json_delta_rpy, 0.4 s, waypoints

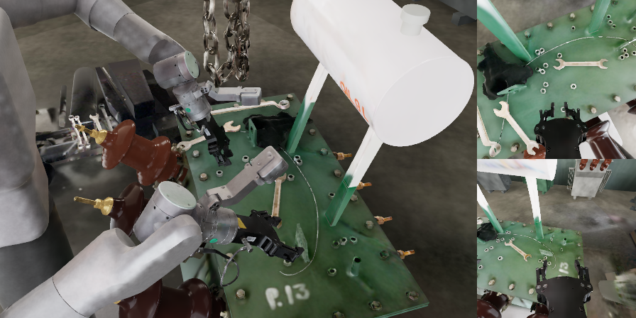R 459 -227 159, 80 10 -58, 14 -99 1, 70. L 463 129 51, 38 -18 -91, -41 -91 1, 26. Camera 211 -718 812, 24 72 -66, 95 -32 0

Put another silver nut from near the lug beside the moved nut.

{"left": {"position": {"x": 47.8, "y": 37.1, "z": -1.0}, "rotation": {"roll": 0.9, "pitch": -0.2, "yaw": -28.5}}}
